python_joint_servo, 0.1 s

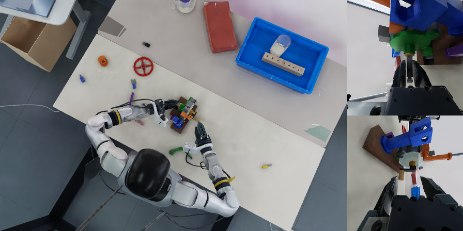R joints -12 -65 46 -20 -29 -1 -11, 273 -86 74, 72 64 -26, 34 0 94, 48. L joints -38 56 -59 -1 22 -9 5, 325 38 77, 62 -73 -27, -33 7 -94, 12. Camera 49 -72 1468, 16 7 -98, 40 -91 0
right.servo_j([-0.203, -1.137, 0.805, -0.341, -0.507, -0.011, -0.195])
right.gripper.move(0.048)
left.servo_j([-0.655, 0.969, -1.028, -0.016, 0.393, -0.152, 0.081])
left.gripper.move(0.012)

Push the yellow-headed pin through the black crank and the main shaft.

right.servo_j([-0.160, -1.373, 0.713, -0.465, -0.374, -0.007, -0.114])
right.gripper.move(0.033)
left.gripper.move(0.000)
